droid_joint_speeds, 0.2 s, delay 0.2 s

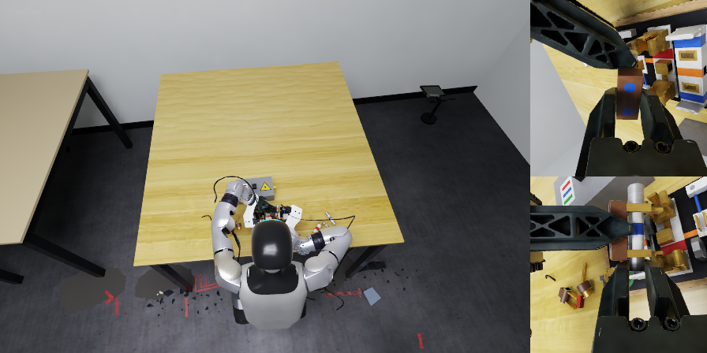R joints -71 -50 91 -45 104 -47 -70, 271 -23 89, 73 31 -62, -15 -80 -58, 12. L joints -96 29 -60 57 76 -84 16, 305 -17 100, -10 -71 -69, 31 64 -70, 19. Camera -199 20 1181, 53 -1 -85, -3 -100 -1

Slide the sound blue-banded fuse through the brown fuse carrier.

[0.02, -0.03, 0.01, -0.05, -0.02, 0.01, 0.00, 1.00, 0.00, -0.01, -0.01, 0.03, 0.00, 0.00, -0.03, 0.92]
